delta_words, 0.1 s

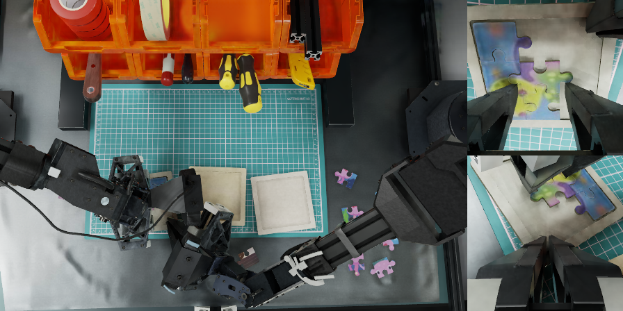R -86 772 20, -68 53 51, 44 -26 86, 0. L -149 769 55, -2 100 4, 12 5 -99, 36. Camera 790, 3 98 19, 100 -3 0

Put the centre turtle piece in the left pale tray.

R right 3 down 5 near 3 tipright 1 L right 2 up 9 away 5 tipaway 1 open 1
